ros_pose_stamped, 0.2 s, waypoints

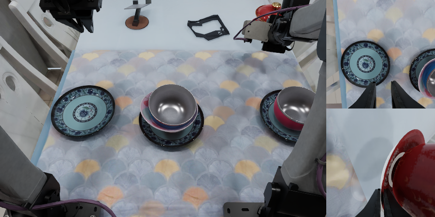R 542 -344 73, 74 -15 -66, 64 -14 75, 3. L 336 164 256, 24 2 -97, 3 -100 -1, 15. Camera -86 -9 553, 58 2 -82, 1 -100 -1
right_pose: {position: {x: 0.5418, y: -0.3440, z: 0.0734}, orientation: {x: 0.710, y: 0.571, z: 0.262, w: 0.319}}
right_gripper: {position: 0.0033}
left_pose: {position: {x: 0.3361, y: 0.1637, z: 0.2558}, orientation: {x: -0.992, y: -0.014, z: -0.123, w: 0.007}}
left_gripper: {position: 0.0153}

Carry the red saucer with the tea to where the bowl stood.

right_pose: {position: {x: 0.5431, y: -0.3445, z: 0.0725}, orientation: {x: 0.706, y: 0.573, z: 0.265, w: 0.321}}
right_gripper: {position: 0.0000}
left_pose: {position: {x: 0.3359, y: 0.1638, z: 0.2558}, orientation: {x: -0.992, y: -0.014, z: -0.123, w: 0.008}}
